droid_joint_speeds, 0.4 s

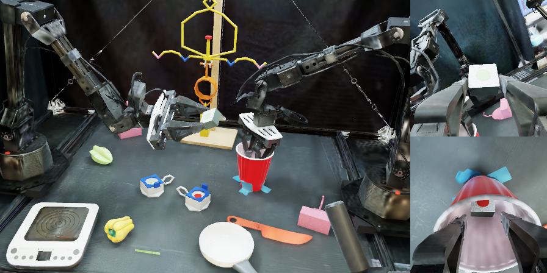R joints -15 4 27 0 58 136, 78 -136 78, 0 0 -100, -87 -50 0, 41. L joints -1 9 48 12 -74 20, -45 -11 251, -21 -94 27, -90 8 -43, 37. Camera -808 -98 618, 88 9 -47, 12 -99 4

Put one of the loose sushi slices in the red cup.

[0.01, -0.06, -0.06, 0.00, 0.10, 0.00, 0.31, 0.00, 0.00, 0.00, 0.00, 0.00, 0.00, 0.46]
